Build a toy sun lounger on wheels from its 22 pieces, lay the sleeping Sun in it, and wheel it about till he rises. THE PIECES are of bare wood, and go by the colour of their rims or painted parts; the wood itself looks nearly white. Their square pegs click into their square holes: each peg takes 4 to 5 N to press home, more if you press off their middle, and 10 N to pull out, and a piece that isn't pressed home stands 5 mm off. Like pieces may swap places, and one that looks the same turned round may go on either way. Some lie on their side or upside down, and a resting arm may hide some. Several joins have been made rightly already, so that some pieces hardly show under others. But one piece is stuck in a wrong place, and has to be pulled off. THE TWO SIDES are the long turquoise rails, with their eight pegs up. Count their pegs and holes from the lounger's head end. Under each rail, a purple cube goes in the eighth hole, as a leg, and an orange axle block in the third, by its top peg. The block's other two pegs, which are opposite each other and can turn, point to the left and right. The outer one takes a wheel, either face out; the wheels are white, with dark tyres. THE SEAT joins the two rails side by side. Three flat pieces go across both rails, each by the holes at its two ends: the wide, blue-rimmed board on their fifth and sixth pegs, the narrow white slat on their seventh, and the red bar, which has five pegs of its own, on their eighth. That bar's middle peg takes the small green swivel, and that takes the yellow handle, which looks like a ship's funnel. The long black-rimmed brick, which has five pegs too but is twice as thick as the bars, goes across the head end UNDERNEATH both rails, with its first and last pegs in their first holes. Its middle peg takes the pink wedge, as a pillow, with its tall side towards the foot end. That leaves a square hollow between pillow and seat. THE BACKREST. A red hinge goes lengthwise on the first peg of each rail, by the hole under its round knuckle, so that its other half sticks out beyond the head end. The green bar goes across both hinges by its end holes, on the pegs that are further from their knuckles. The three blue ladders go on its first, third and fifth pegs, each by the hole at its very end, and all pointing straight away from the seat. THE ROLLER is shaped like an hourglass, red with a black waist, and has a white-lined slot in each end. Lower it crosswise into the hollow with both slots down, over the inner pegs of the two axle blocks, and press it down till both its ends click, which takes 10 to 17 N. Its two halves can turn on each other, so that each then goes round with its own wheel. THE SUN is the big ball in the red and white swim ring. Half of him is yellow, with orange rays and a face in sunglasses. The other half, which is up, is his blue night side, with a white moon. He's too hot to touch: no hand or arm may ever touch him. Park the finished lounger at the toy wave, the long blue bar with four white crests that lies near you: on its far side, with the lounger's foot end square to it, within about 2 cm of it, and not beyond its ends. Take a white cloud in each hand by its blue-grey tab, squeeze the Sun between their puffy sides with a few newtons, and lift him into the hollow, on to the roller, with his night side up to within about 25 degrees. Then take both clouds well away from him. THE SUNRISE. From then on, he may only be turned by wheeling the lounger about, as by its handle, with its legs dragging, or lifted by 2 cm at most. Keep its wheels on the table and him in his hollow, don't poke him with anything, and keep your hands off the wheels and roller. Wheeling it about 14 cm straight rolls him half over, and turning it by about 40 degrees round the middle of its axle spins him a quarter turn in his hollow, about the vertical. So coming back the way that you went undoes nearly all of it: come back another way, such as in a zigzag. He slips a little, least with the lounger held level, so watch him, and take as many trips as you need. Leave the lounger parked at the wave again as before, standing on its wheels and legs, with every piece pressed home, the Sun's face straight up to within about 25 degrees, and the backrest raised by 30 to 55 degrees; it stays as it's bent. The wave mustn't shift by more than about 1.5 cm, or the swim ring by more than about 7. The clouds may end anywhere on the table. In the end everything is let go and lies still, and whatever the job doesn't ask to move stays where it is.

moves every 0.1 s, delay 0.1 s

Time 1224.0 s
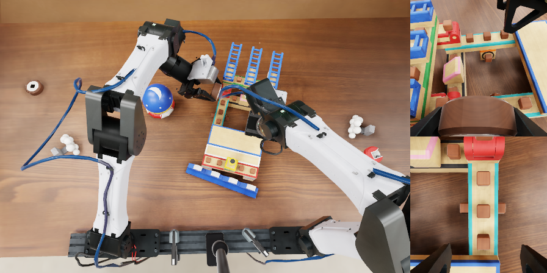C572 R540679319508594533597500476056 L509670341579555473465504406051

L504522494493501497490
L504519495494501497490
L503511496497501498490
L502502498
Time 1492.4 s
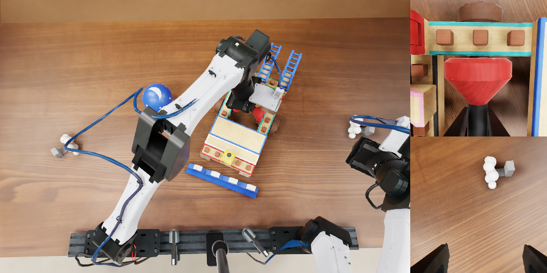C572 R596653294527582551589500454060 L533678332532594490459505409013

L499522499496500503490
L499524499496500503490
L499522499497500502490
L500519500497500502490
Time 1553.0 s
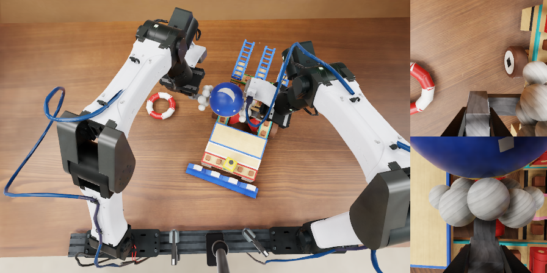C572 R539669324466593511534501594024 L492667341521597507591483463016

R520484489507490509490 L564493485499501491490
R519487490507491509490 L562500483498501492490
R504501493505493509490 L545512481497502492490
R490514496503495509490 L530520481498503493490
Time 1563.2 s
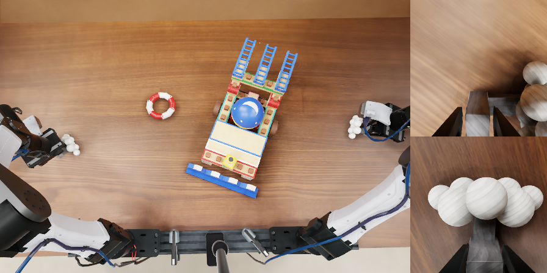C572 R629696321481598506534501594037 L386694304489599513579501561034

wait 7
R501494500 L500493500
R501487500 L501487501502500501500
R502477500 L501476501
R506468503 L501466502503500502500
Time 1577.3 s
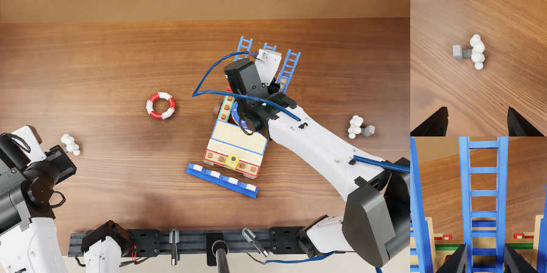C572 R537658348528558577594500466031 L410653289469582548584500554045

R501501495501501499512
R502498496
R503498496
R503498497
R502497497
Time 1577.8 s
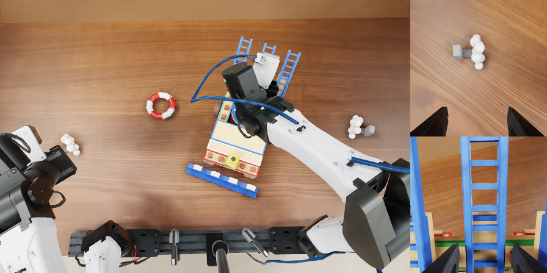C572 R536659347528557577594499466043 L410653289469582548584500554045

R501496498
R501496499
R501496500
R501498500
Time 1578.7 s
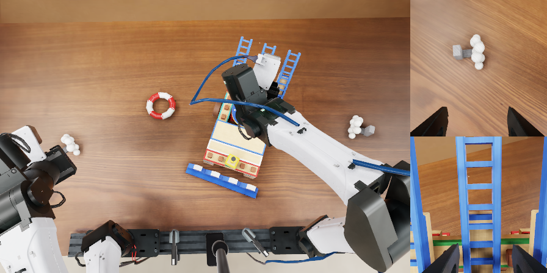C572 R537658347529556578594500465043 L410653289469582548584500554045

R496482492
R494477488
R490474485500497501500
R486468485501496502500
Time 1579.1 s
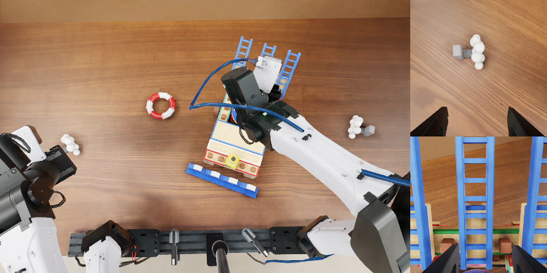C572 R537656342529557577594497467043 L410653289469582548584500554045

R480469479501492503500
R476473474501489504500
R481481482500491503500
R483492478498490502500
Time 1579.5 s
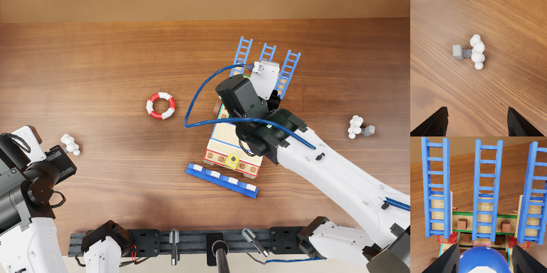C572 R531647334522557579597499474043 L410653289469582548584500554045

R482501471495487500500
R482503469494486500500
R483505466494485500500
R484509463494484499500
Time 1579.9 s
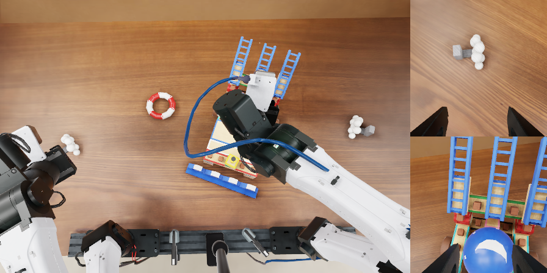C572 R527644325512559580599501485043 L410653289469582548584500554045

R485513464493484498500
R487515463493483498500
R488518462493482498500
R489519463493483497500
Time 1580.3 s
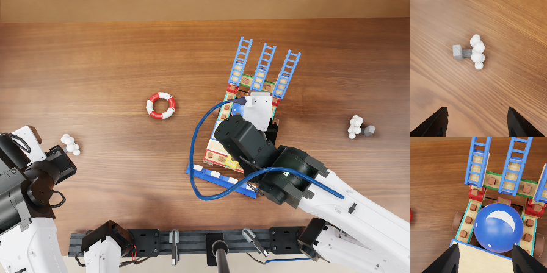C572 R523646313499561579600501500043 L410653289469582548584500554045

R490521463493483497500
R491525463493482496500
R493526464493483496500
R495525468494484496500
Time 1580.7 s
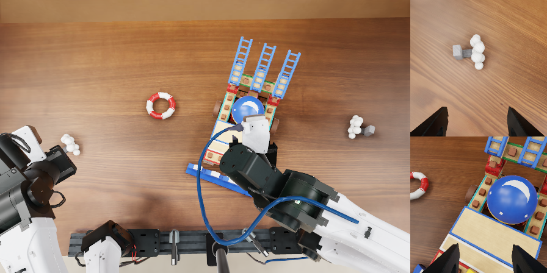C572 R521652301487565575599502516043 L410653289469582548584500554045

R496524473495486496500
R497523478495488496500
R496519482496489496500
R495514486497491497500
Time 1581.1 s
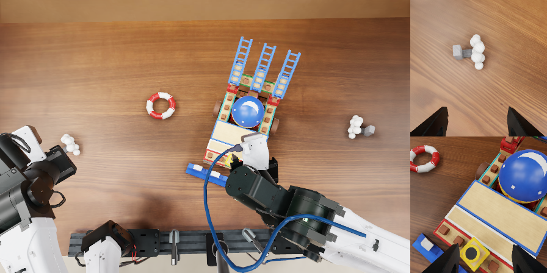C572 R521658293479567571596501527043 L410653289469582548584500554045

R495512488497492497500
R496512490497493497500
R497512491497493497500
R497512491497493498500
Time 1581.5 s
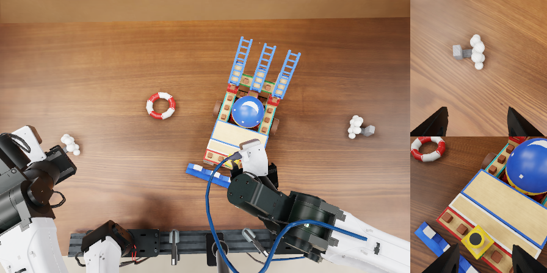C572 R520661290476569569595501532043 L410653289469582548584500554045

R496511490497493498500
R496511490497493497500
R496509492498494497500
R497507495498495497500
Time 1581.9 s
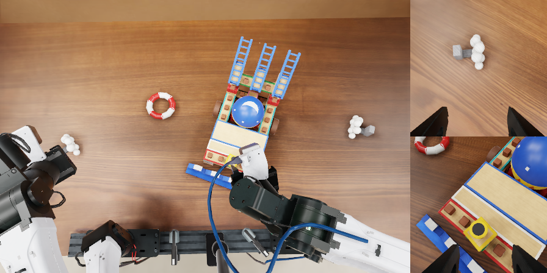C572 R520663288474569567594501535043 L410653289469582548584500554045

R497506496498496498500
R497505497498496498500
R497505497498496497500
R497505497498497497500
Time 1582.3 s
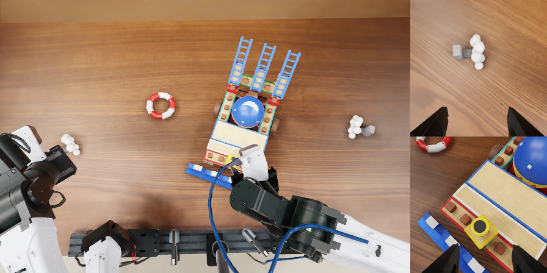C572 R520663287473569567593501536043 L410653289469582548584500554045

R498505498499497498500
R498503498
R499503499
hold
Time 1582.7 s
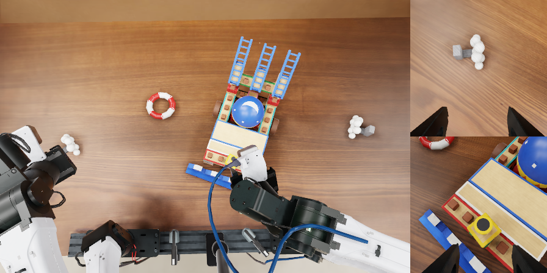C572 R520664287472570566592501539043 L410653289469582548584500554045

hold
hold
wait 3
R498502507500500499500
R495504514499500498500
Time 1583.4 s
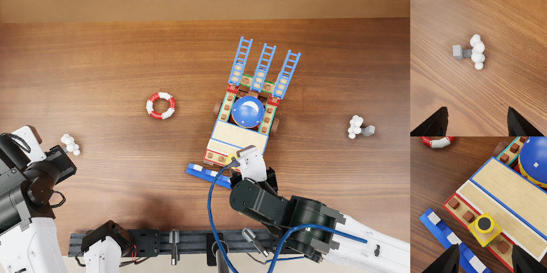C572 R519664287471570565592501540043 L410653289469582548584500554045

R493505519
R493502521
R495503514
R497503508
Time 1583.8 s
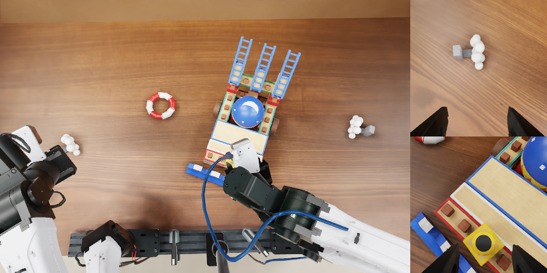C572 R518668292474572564592498539043 L410653289469582548584500554045

R499506504
R504511501499501499500
R504511501
R502509502
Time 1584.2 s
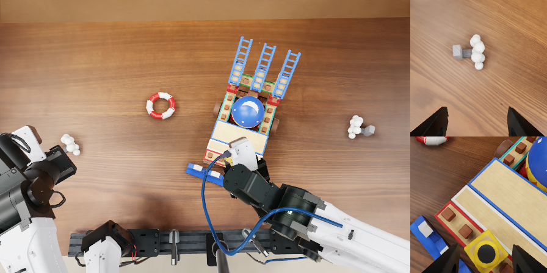C572 R517670293473572564591499540043 L410653289469582548584500554045

R502508503
R502507503
R501503503500502501500
R499499504501501502500
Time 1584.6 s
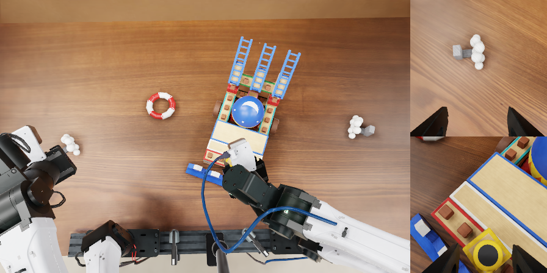C572 R517673293473572564591498540043 L410653289469582548584500554045

R500498503
R501499502
R502500502
R502499502
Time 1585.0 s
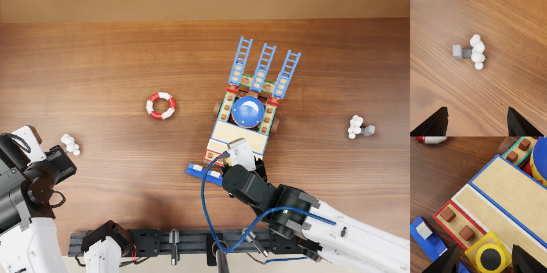C572 R516673294472571565592499540043 L410653289469582548584500554045

R502499502
R502499502
R502499502
hold
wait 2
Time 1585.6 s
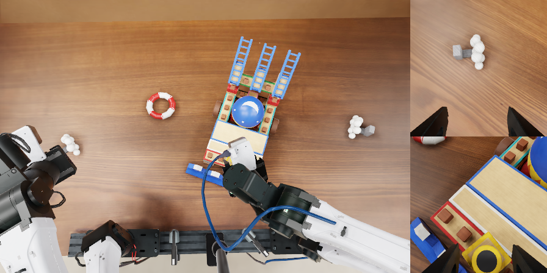C572 R517673294473571565592499539043 L410653289469582548584500554045

R500499500500500500495
R500499500500500500495
R500499500500500500494
R500499500500500500494
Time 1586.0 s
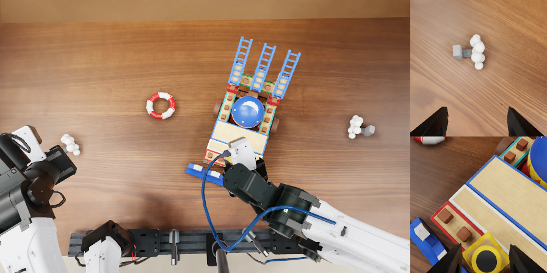C572 R517673294472571565592500540038 L410653289469582548584500554045

R500499500500500500494
R500499500500501500494
R500499500500500500494
R500499500500500501494
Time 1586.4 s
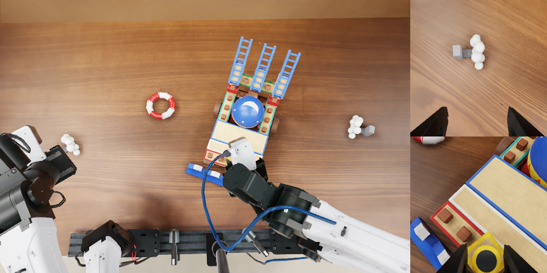C572 R517673294473571565592499540029 L410653289469582548584500554045

R499499500500500501494
R499499500500500500494
R499500500500500500494
R499500500500500500494
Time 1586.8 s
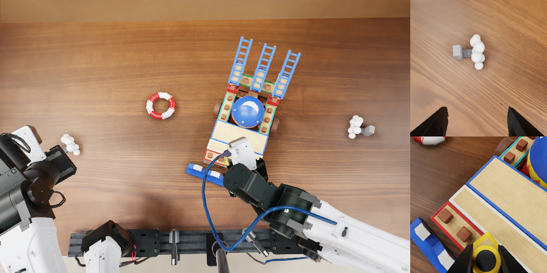C572 R517672294472571565592500539019 L410653290469582548584500554045

R499500500500500500494
R499500500500500500494
R500500500500500500495
R499500500500500500495
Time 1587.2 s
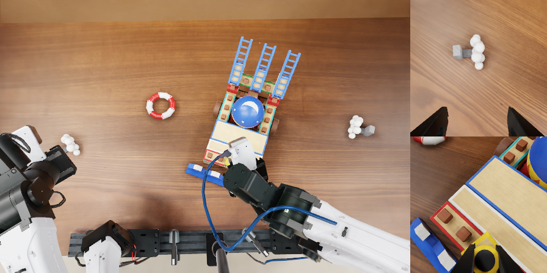C572 R517672294472571565592500539017 L410653290469582548584500554045

R499500500500500500507
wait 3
R501498502499501501500
R502496504497501501500
R502493505496500502500
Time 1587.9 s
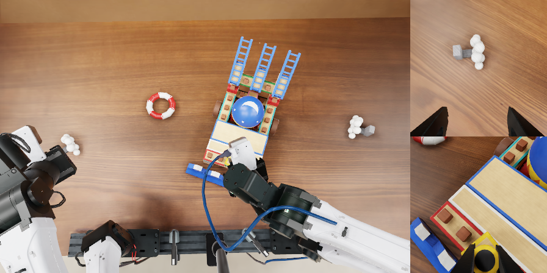C572 R517672294472571565592500539017 L410653290469582548584500554045

R501491506495500502500
R493491508497499502500
R485492511499499503500
R476493516500499503500
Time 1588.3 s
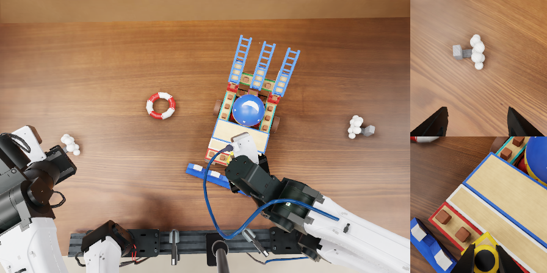C572 R518672296474574562593501538017 L410653290469582548584500554045

R471492521500499503500
R470491526500499503500
R472491529501498503500
R480492532501498503500
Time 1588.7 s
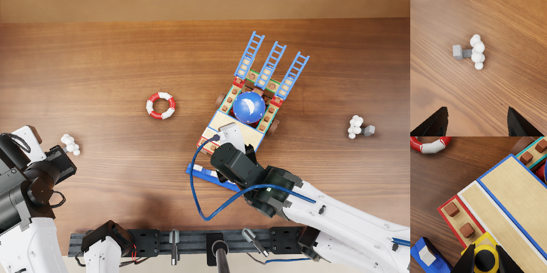C572 R509672304474575561593501537017 L410653290469582548584500554045

R487491534501498503500
R502491529501498502500
R514493524501497502500
R524493515501497501500
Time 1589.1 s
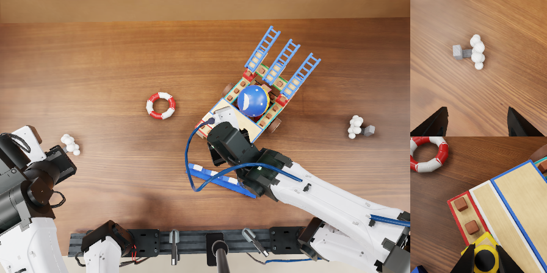C572 R509672312474575561593503536017 L410653290469582548584500554045

R529494507501497501500
R532496497501496501500
R534500493500496501500
R536500493500496500500
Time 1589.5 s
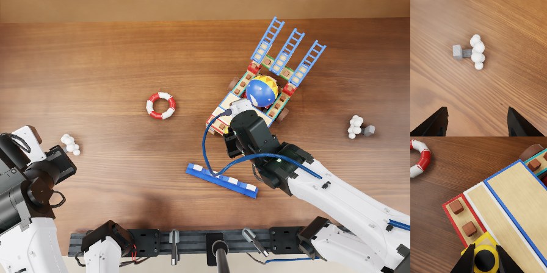C572 R519670316473574562593504536017 L410653290469582548584500554045

R536500493500496499500
R535501495500496499500
R531501497501496500500
R521501497501496500500
